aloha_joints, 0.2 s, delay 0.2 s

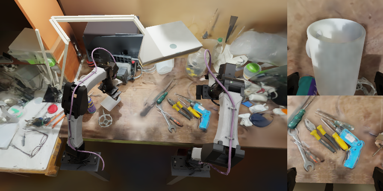R joints -12 75 91 -79 -6 -11, 279 -351 313, 45 1 -89, 1 -100 -1, 90. L joints -18 121 101 -71 -1 15, 382 186 105, -2 2 -100, -55 -83 -1, 90. Camera -187 -48 986, 55 2 -84, 5 -100 1
[-0.321, 2.110, 1.761, -1.240, -0.011, 0.268, 1.00, -0.208, 1.317, 1.593, -1.385, -0.104, -0.199, 1.00]

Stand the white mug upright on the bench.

[-0.323, 2.217, 1.689, -1.118, -0.021, 0.276, 1.00, -0.208, 1.317, 1.593, -1.385, -0.104, -0.199, 1.00]
